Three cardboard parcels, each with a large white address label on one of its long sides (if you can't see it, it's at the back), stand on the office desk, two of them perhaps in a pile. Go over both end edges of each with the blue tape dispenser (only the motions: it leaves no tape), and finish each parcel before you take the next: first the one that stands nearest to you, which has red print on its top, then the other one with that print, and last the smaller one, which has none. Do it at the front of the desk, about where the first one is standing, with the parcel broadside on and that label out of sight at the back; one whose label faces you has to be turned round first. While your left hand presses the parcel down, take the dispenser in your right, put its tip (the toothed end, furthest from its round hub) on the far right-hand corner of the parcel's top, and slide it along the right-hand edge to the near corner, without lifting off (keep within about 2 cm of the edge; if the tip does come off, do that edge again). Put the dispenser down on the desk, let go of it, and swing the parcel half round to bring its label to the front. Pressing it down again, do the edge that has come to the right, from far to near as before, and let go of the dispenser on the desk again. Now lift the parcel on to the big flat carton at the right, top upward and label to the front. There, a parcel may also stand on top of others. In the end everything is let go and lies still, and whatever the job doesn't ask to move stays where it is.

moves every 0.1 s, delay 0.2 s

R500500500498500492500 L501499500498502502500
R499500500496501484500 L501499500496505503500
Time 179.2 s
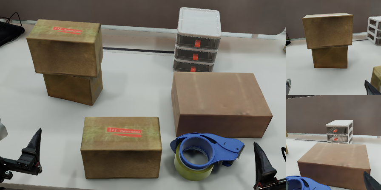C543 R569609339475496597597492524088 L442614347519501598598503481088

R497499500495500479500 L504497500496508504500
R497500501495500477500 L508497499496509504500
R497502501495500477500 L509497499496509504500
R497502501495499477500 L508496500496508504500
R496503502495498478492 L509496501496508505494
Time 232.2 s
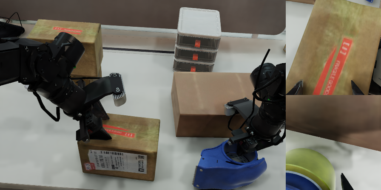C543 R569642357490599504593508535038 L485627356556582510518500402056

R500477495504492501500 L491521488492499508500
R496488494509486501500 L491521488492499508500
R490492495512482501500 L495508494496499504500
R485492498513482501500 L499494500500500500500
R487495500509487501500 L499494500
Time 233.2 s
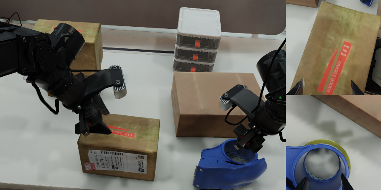C543 R558631353482595527572494569042 L484621356556582513517505402056

R467491495515482501500 L476497495520508501494
R467492495515482501500 L469501495521508501492
R466492495515482501500 L468503495521509501494
R466493496516482501500 L469506494520510500500
R468494497516483501500 L472507494520510500500
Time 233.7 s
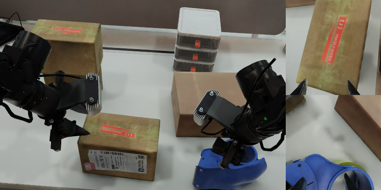C543 R541628349471587539550479584045 L469621354557575533506536407046

R480495499511489501500 L485504496513508499500
R482495501511490501500 L491505499513508499500
R480496500511488501500 L490509499515508499500
R482496499510489500500 L491508499512506499500
R485497501510490501500 L499507503512506499500
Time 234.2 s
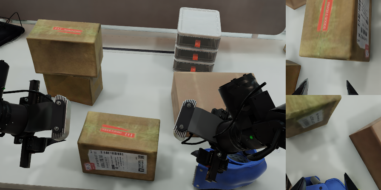C543 R531627348462580546532465588045 L460626353560567544497556417045

R487498501509490501500 L504507504512506499500
R488498501509491501500 L504508504510506499500
R488497501508492501500 L504505504509505499500
R491497501506494501500 L504503502506504499500
R492498502507492501500 L503501501503502499500
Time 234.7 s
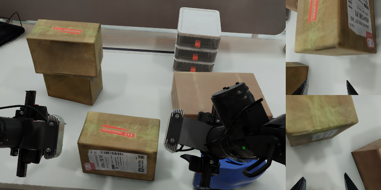C543 R526628348456575549521456587045 L460630355563560549492568428045

R492501502508490501500 L503500500
R491501503509489502500 L503500499
R492500503508491502500 L502500498
R494498503505494501500 L502500498
R496497502503497501500 L502500498
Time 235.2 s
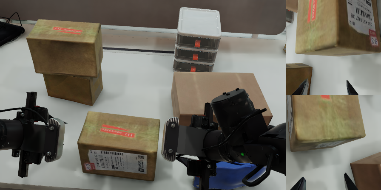C543 R523629348449570549510448585045 L460629355564558550492570429045

R498497501 L502500498
R498497501 L502500499
R498497501
R498497501
R499498501
